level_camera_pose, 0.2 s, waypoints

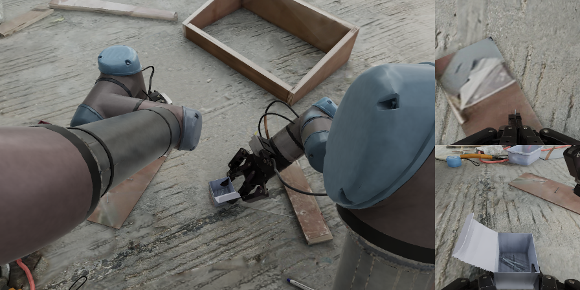R 27 741 442, -70 67 -23, -31 0 95, 47. L -184 719 529, 0 100 0, 59 0 -81, 2. Camera 759, 0 78 62, 100 0 0
R507685360430567477469500595047 L454680382500600500559500419002

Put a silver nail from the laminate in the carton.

L462678380504600500553498415000
